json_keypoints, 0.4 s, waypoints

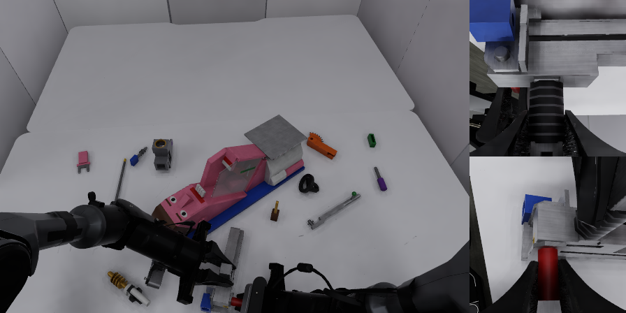R 180 6 43, 33 63 -70, 94 -26 21, 15. L 221 35 87, -21 -76 -62, 97 -26 -2, 24. Camera 7 37 688, 63 -5 -77, -8 -100 0
{"right": {"points": [140.7, -69.8, 127.4, 164.0, 10.8, 39.9, 196.7, 1.6, 47.1]}, "left": {"points": [247.1, 125.8, 160.8, 242.5, 29.4, 86.2, 200.2, 40.8, 87.0]}}

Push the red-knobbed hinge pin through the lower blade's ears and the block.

{"right": {"points": [141.3, -68.9, 127.7, 158.6, 13.4, 38.9, 203.4, 0.8, 48.7]}, "left": {"points": [247.3, 125.8, 160.8, 231.0, 32.5, 86.4, 211.7, 37.7, 86.8]}}
